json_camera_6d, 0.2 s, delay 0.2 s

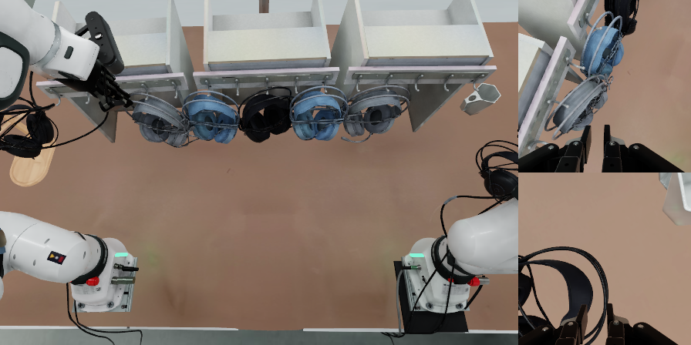R 890 -134 1043, -8 49 87, 45 -76 48, 25. L -309 -168 712, 25 20 95, 42 86 -29, 18. Camera 1048, -1 -36 -93
{"right": {"position": [0.890, -0.134, 1.043], "rotation": [-0.891, -0.425, 0.158, 0.446, -0.758, 0.475], "gripper": 0.025}, "left": {"position": [-0.309, -0.168, 0.712], "rotation": [0.873, -0.469, -0.130, 0.420, 0.861, -0.288], "gripper": 0.018}}

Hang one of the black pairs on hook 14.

{"right": {"position": [0.896, -0.113, 1.090], "rotation": [-0.889, -0.426, 0.168, 0.452, -0.759, 0.468], "gripper": 0.025}, "left": {"position": [-0.309, -0.168, 0.712], "rotation": [0.873, -0.470, -0.130, 0.420, 0.860, -0.288], "gripper": 0.018}}
